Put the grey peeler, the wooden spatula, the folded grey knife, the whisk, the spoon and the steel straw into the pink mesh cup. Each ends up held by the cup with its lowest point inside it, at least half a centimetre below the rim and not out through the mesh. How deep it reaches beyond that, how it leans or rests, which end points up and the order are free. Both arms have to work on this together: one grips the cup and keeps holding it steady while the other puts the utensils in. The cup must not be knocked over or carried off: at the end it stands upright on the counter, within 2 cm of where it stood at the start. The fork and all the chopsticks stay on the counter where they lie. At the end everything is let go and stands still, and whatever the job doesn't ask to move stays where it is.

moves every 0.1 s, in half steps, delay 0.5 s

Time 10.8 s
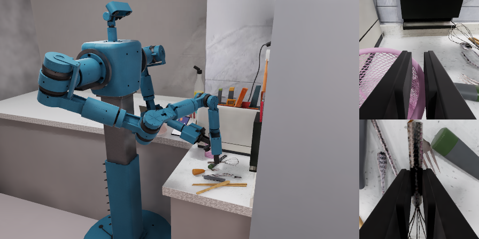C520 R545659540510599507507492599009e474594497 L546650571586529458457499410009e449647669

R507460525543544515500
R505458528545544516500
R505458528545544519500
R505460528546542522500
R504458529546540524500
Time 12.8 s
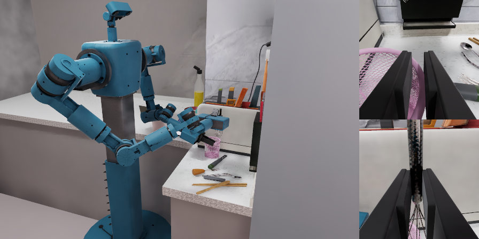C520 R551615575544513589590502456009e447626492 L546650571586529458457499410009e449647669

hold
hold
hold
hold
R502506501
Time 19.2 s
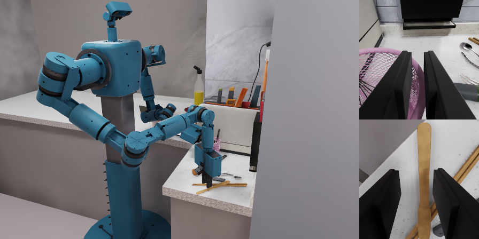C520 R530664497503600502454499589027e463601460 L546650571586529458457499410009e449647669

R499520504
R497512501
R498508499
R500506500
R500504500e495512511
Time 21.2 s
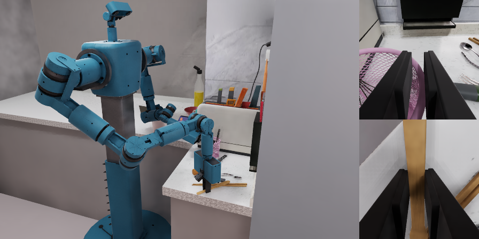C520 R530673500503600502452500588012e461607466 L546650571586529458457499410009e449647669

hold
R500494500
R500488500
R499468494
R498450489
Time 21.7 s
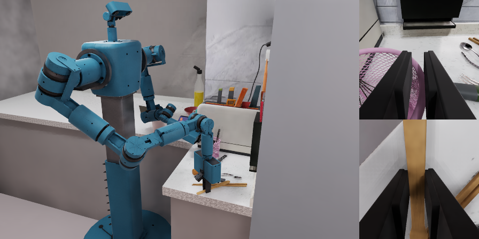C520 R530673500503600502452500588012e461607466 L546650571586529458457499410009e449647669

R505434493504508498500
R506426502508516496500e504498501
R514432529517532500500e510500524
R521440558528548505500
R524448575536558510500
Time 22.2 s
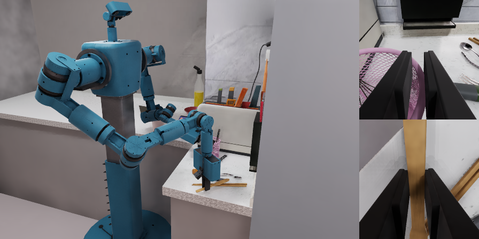C520 R529669499502600502452499588012e462606466 L546650571586529458457499410009e449647669

R530450584541564514500
R531452586545566519500
R532452585549570521500
R532452585551572525500
R529452585553570529500
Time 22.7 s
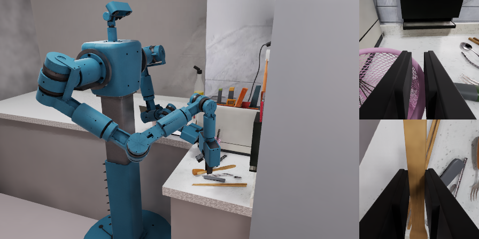C520 R533651506504598518482483597012e464604468 L546650571586529458457499410009e449647669

R530452584554566535500
R530452584556564538500
R527452584556558543500
R527454584556552546500
R529450585555548547500e481522531
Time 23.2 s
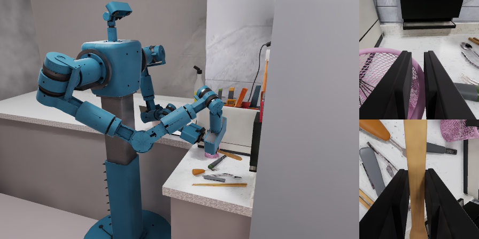C520 R542637529510582556552447568012e466605477 L546650571586529458457499410009e449647669

R527452584555544547500e479524527
R528458580549540546500
R526456583547536544500
R510468582540524537500
R496482580530514530500e485512514
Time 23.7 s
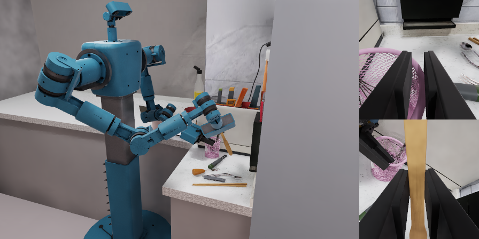C520 R551623553525550583592462496012e462612490 L546650571586529458457499410009e449647669

R480506564519502518500e486512500
R464524553510492507500
R471520536504494505500
R480514522
R490506510e494506481
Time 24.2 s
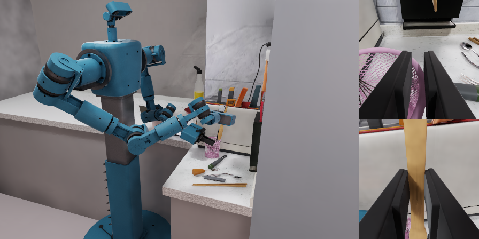C520 R557612574538524589590513459012e457618501 L546650571586529458457499410009e449647669

R498502503e500502478
hold
hold
hold
R498508499
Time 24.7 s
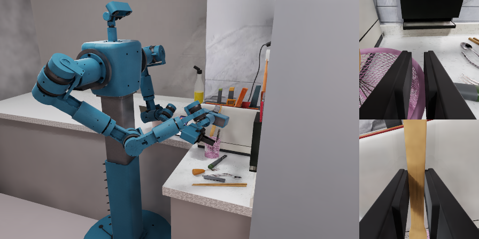C520 R550616585534520592590522462012e453620503 L546650571586529458457499410009e449647669

R498516499
R500534500
R500548500e496506471
R500556500e497504466
R499566497
R498556499
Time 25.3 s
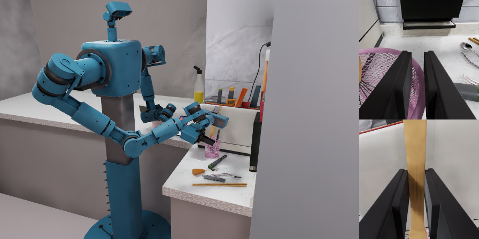C520 R550617585534520592590521462012e453621500 L546650571586529458457499410009e449647669

R499550502
R499538502e501498484
R499530502e504498476
R499524497
R500512500
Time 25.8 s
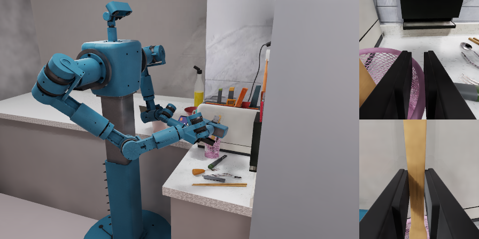C520 R550630585534521592590521462012e452622496 L546650571586529458457499410009e449647669

R500504500500500500514
R500500500500500500509e501498488
Re502498489
hold
hold
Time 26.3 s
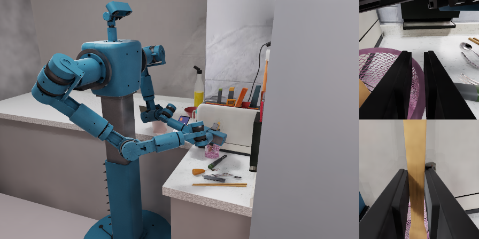C520 R550639586534520592590522462012e452622495 L546650571586529458457499410009e449647669

hold
hold
hold
hold
hold
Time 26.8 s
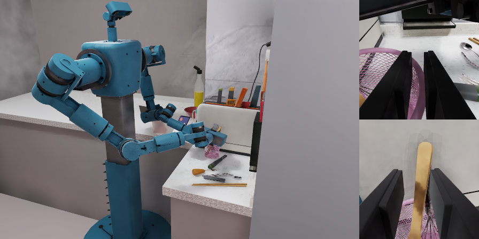C520 R550640585534521592590522462022e452622494 L546650571586529458457499410009e449647669

hold
R496496492
R494494484
R492490466495500497495
R487484452491500496495e492504437
R490488440477490487493e513480424
R497494430464480478495
R507496430454472471500
R513500429447464464500
R517498429446460463500
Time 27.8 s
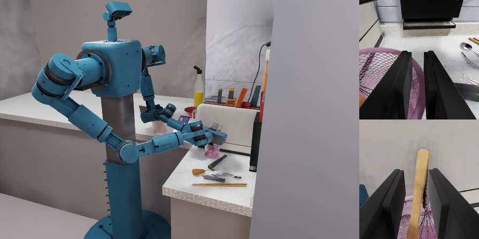C520 R549637580534522591590520462019e452621489 L546650571586529458457499410009e449647669

R516500431444458462500
R515504433446456463500
R514510434444454464500
R514520437443452466500
R512528440444450469500
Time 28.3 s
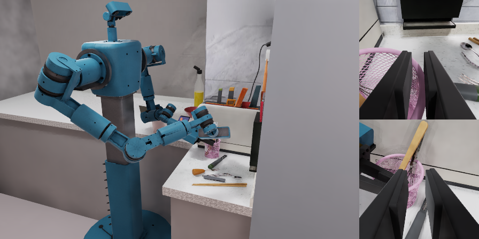C520 R548637563520550584598483486014e462609474 L546650571586529458457499410009e449647669

R512532443444450472500e520470535
R511536445445450474500e513488538
R509536448446448475500
R510536444445448477500
R508540452452456482500
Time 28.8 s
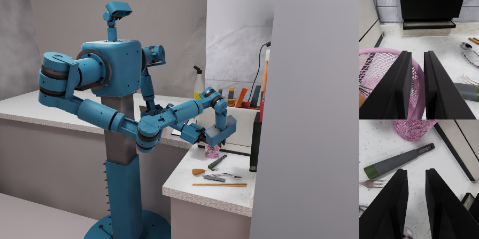C520 R551641545512584554579459546014e474590474 L546650571586529458457499410009e449647669

R507544458457462485500e491528520
R503542478471476492500e488534528
R497548501487488498500
R498536503493494500500
R497524505
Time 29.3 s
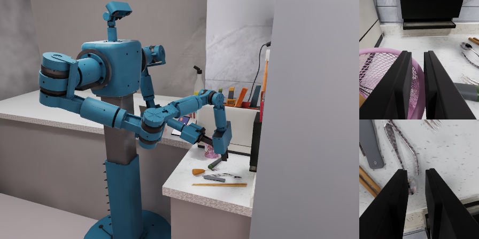C520 R554652529519598511536482592014e476586480 L546650571586529458457499410009e449647669

R498510503
hold
hold
hold
R501508503
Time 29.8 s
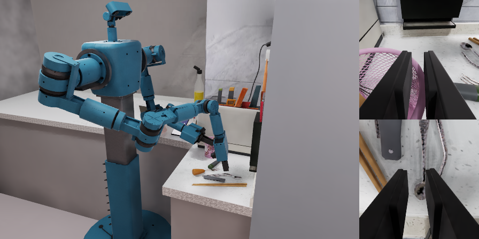C520 R555661525524597496519499598014e475591486 L546650571586529458457499410009e449647669

R499514504
R498524506500502500500
R498532506
R498530506
R498526503500502500500
R499520502
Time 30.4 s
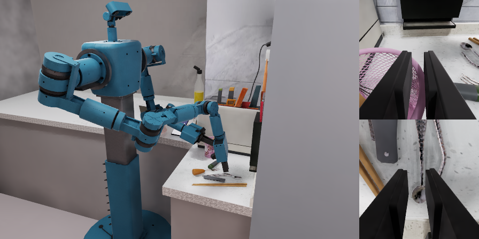C520 R555664526524597496519500598014e474592487 L546650571586529458457499410009e449647669

R500514500
R500508500
R498506499
R500504500
R500504500
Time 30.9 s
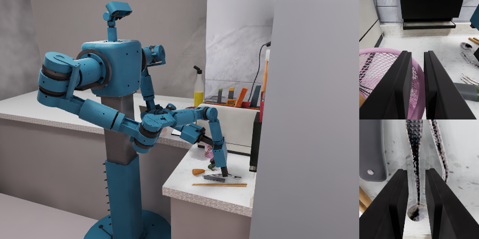C520 R554671527524597496520499598014e473594490 L546650571586529458457499410010e449647669

R500502500500500500495
R500502500500500500495
R500502500500500500495
R500500500500500500495
R498500499500500500495e497508505
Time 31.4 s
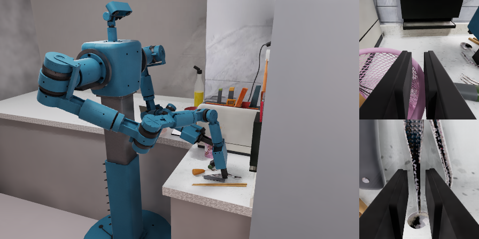C520 R554673527524597496521500598014e473595490 L546650571586529458457499410010e449647669

R498500499500500500495
hold
R500500500500500500506
hold
hold
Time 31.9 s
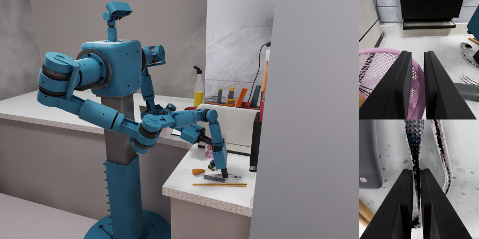C520 R555673527524597495520500598006e473595491 L546650571586529458457499410010e449647669

hold
hold
R500496500
R500490500
R503470495
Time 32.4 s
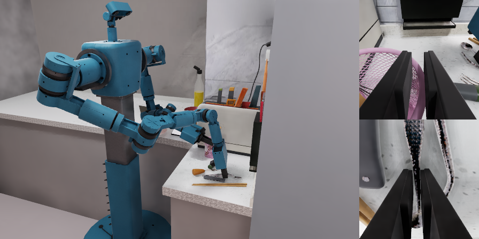C520 R555673527524597495520500598006e472596491 L546650571586529458457499410010e449647669

R507454493
R512438493507506497500
R515428496511510495500
R514436512522522500500
R510446528534534504500e502496497
R506454541542546507500e499506502
R503462556551554511500
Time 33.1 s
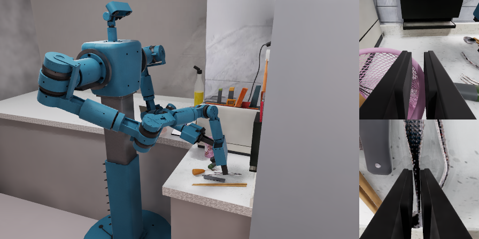C520 R555666526524597496521499598006e473594489 L546650571586529458457499410010e449647669

R504464554553556515500
R503462553552556516500
R503462553551556521500
R503464553555556523500
R503464553555554526500
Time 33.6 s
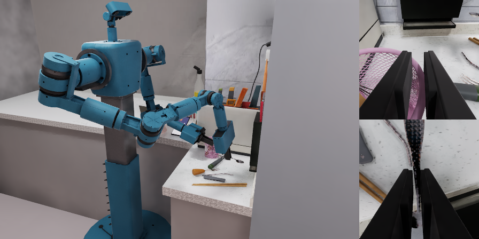C520 R558650533523596517551473582006e475592485 L546650571586529458457499410010e449647669

R500464553555552530500
R501462552554550535500
R502462554554546535500
R503464553554542537500
R503464553553540539500e478530507
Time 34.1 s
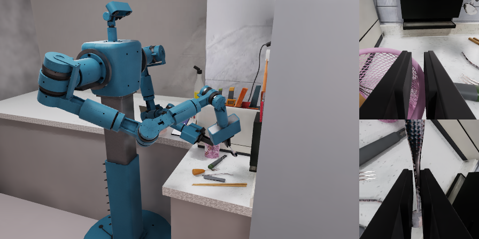C520 R559640548525582551589460521006e472598485 L546650571586529458457499410010e449647669

R500466553550536537500e477530506
R497472551547530534500
R482488555534518528500
R469500559524506521500
R463514554515498513500e483516510
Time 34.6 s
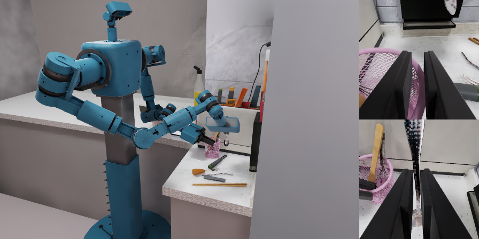C520 R559630561530560574595492468006e467606488 L546650571586529458457499410010e449647669

R459522549505492506500e488512499
R469522532501494503500
R481512521
R490506510
R498502503e500500490
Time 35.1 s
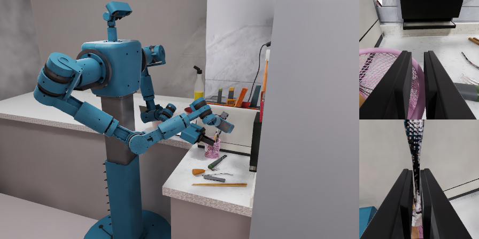C520 R555624577533538587581536454006e460615494 L546650571586529458457499410010e449647669

Re502498489
hold
hold
hold
R499506497
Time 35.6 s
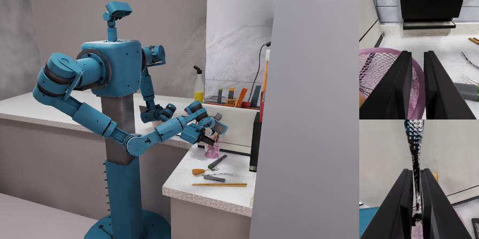C520 R549628584529537588581539457006e457617494 L546650571586529458457499410010e449647669

R499512494
R499528494
R499542494e495504482
R498552499e497504483
R498558499
R500548500
R500536500
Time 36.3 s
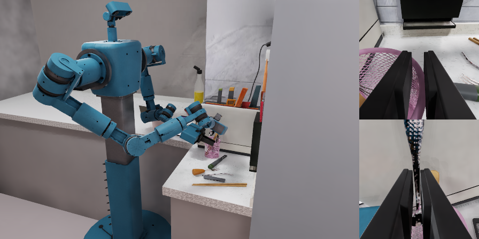C520 R549629584529537588582539457006e457617493 L546650571586529458457499410010e449647669

R499522502
R500512500e506494480
R500504500500500500514e507492478
R501506496500500500509
hold
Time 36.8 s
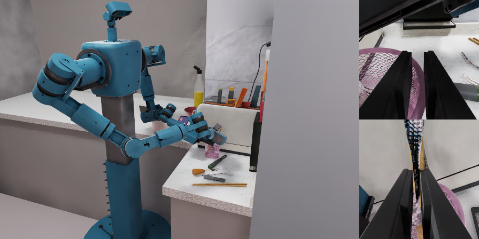C520 R549643583529537588582538457006e456618492 L546650571586529458457499410010e449647669

hold
hold
hold
hold
hold
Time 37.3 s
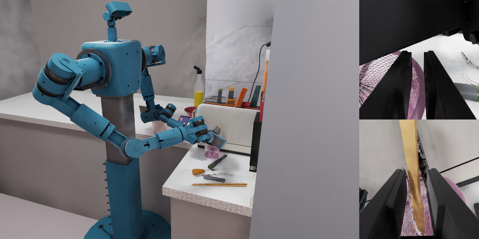C520 R549646584529536588581539457016e456618490 L546650571586529458457499410010e449647669

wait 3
R497494493
R493490485
R490484469495500497500
R489478456492502494500e489504442
R490482447484492484500e504488437
R490488440475478473500
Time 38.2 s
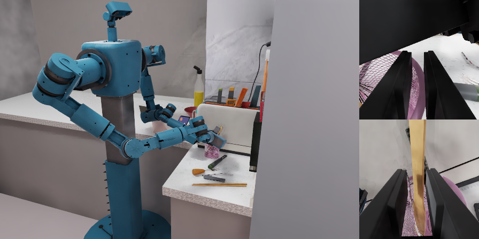C520 R549645583529536589581539457015e456618489 L546650571586529458457499410010e449647669

R495494441468466466500
R495500443462458460500
R500498444459454457500
R500498444457450456500
R501500445458448459500
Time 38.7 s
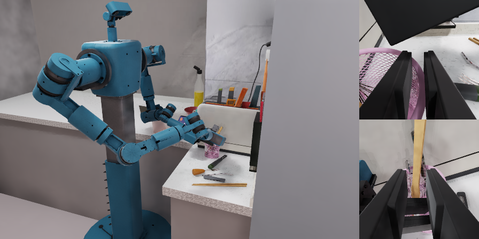C520 R546641573529542586587527458015e456617479 L546650571586529458457499410010e449647669

R500504447457446461500
R500508447457442461500
R499514448456440462500e525462517
R498520453458438466500e522470527
R498524457460436470500
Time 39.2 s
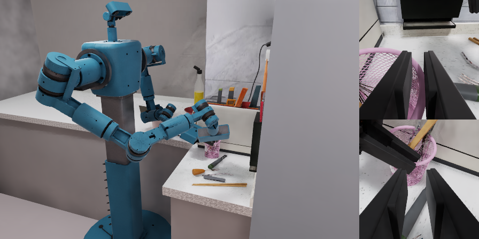C520 R544641558513565575598479500015e465603472 L546650571586529458457499410010e449647669

R499526456459436472500
R499526456458436473500
R497526454458436476500e503500524
R498526453459438479500e498512521
R495532468467446485500
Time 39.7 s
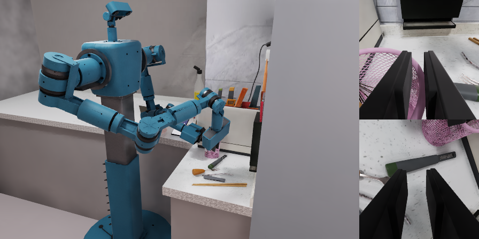C520 R543646544504588548565461565015e473591475 L546650571586529458457499410010e449647669

R496536471472452488500
R497540483482470495500
R495544497490484500500e491528530
R496532502494492501500e490528529
R495522511
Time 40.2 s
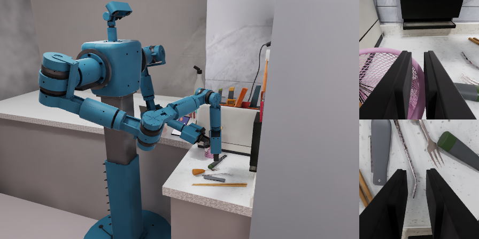C520 R543653531509599513505486599015e475588480 L546650571586529458457499410010e449647669

R498512506
R499504502
hold
hold
R499506502
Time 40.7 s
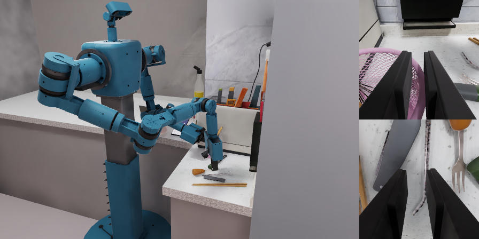C520 R542663529510599502483499599015e473593483 L546650571586529458457499410010e449647669

R497514505
R492524509
R490530510
R492530509
R493526507
R497518505
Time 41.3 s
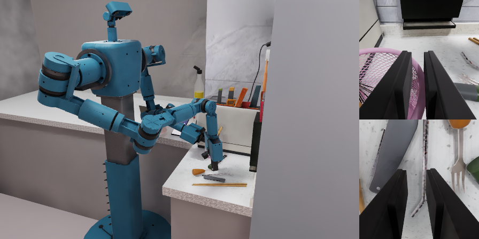C520 R542664530510599503484499599015e473594484 L546650571586529458457499410010e449647669

R499514502e495512511
R500510500e494510508
R499506502
R500504500
R500504500
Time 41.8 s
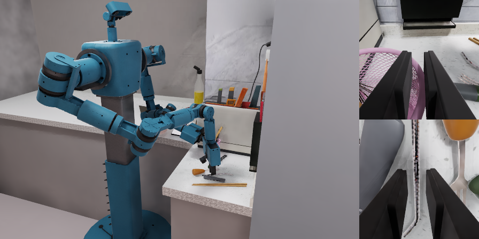C520 R540671532510599503483499599015e471597486 L546650571586529458457499410010e449647669

R500504500500500500495
R500502500500500500495
R497504501500500500495
R497498501500500500495
R497500501500500500495
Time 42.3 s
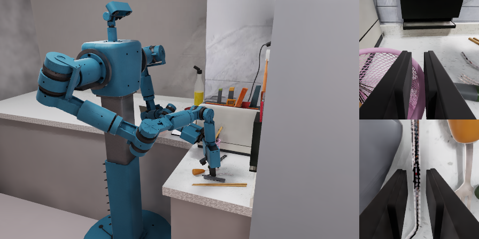C520 R540673532510599502484500599015e471599487 L546650571586529458457499410010e449647669

R500500500500500500495
hold
hold
hold
R500500500500500500506
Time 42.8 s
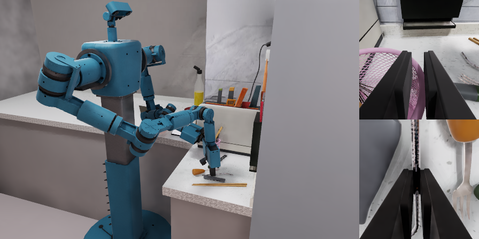C520 R540673532511599502483499599006e470599487 L546650571586529458457499410010e449647669

hold
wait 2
R501496498
R501494498
R502482497
R502468497
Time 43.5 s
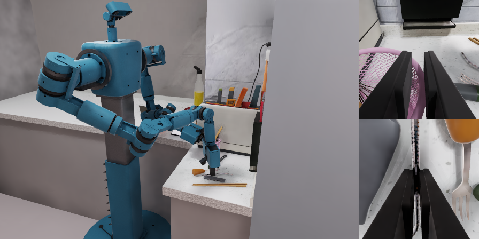C520 R540673532511599503483499599004e470599487 L546650571586529458457499410010e449647669

R503446499502502497500
R502430504506504495500
R507430515518516498500
R510434524528528502500e500500490
R511442534538540509500e497508498
R513452545550550515500
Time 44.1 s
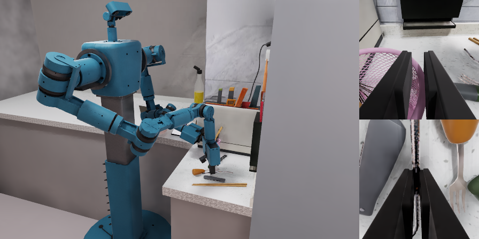C520 R540668532510599503484499599004e471598486 L546650571586529458457499410010e449647669

R514454543552552519500
R514454543551554521500
R514454543552554523500
R512456542554554527500
R514456543555552530500
